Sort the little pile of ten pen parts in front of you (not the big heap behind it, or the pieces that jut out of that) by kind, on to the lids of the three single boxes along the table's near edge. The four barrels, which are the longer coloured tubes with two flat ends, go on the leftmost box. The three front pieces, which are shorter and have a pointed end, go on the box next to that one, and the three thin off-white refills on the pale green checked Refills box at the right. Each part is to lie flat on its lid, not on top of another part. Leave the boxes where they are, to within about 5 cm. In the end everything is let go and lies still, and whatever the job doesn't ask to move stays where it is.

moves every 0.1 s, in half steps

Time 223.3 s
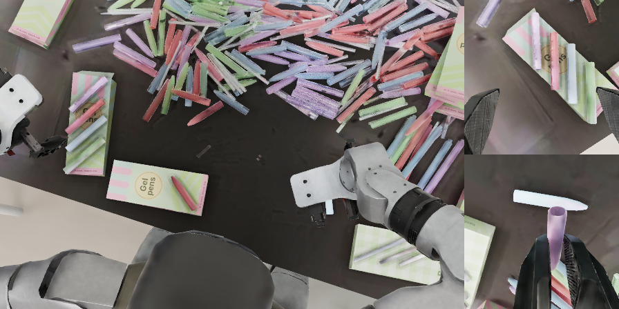C581 R546727276501600499476501597010e566653248 L434714302541584537568499427082e417680241

R499496504
R499496504
R499496504
R499496504
R499496504
R499498504
R499498504
R499498504
R499496504
R499496504
R496496508503496501491e499498503
R483496518505486503491e493500511
R463494535509470501491e484500524
R440492550515454502491e472502538
R421488562520440502491e462500545
R400484564521426502491e451500551
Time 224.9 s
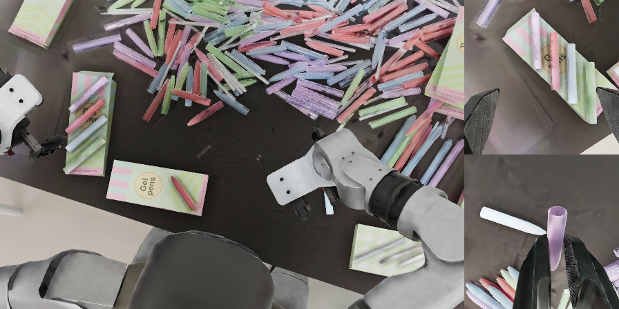C581 R534727283497600504449495586010e561654254 L434714302541584537568499427082e417680241

R382484559523416501491e439500554
R370482546523408501491e430500553
R363484530521404500491e422500547
R359486512520400498491e415502543
R363492496519400494491e410504534
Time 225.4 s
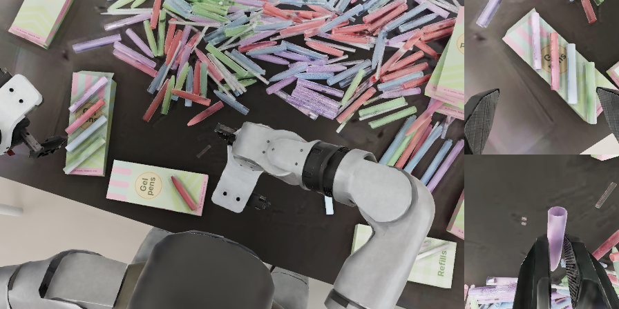C581 R504725288489599513406486530010e544654265 L434714302541584537568499427082e417680241

R371496481517402493491e410504526
R384500469515406489491e409506518
R402502461513414488491e416506507
R420506458513422488491e425506500
R438506461511432488491e434506495
